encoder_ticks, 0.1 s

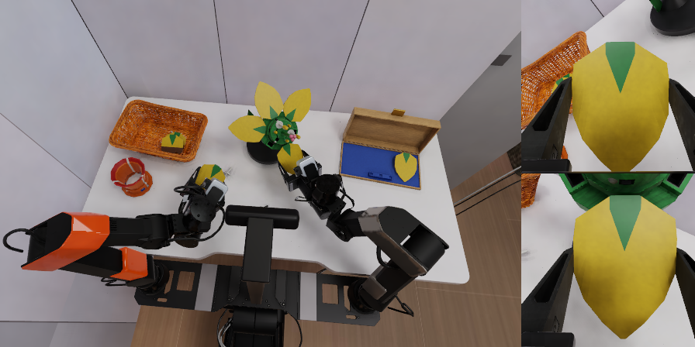R joints 44 97 -29 -61 -14 -7, 332 -70 154, 85 50 -16, 52 -85 12, 73. L joints -70 75 -36 -12 62 9, 237 150 181, 95 -8 -30, -24 -82 -52, 73. Camera -106 -4 889, 46 2 -89, 8 -100 1
2550,3151,1716,1354,1887,1972,73,1249,2902,1640,1912,2749,2147,73

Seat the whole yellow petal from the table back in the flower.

2545,3162,1711,1354,1891,1974,60,1249,2902,1640,1912,2749,2147,60
